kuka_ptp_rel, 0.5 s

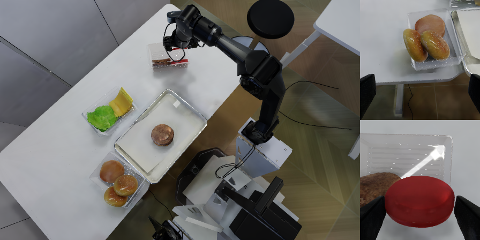R joints 1 116 -108 -8 68 39, 482 -300 145, 31 -14 -94, -58 -81 -7, 76. L joints -5 0 -27 4 68 -5, 95 289 168, 80 3 -61, 0 -100 -6, 100. Camera 161 42 759, 16 -18 -97, -73 -68 1

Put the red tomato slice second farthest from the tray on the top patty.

R: PTP_REL {A1 6.74, A2 -19.39, A3 29.80, A4 0.99, A5 -20.48, A6 -6.77}
R: GRIP(70.2)
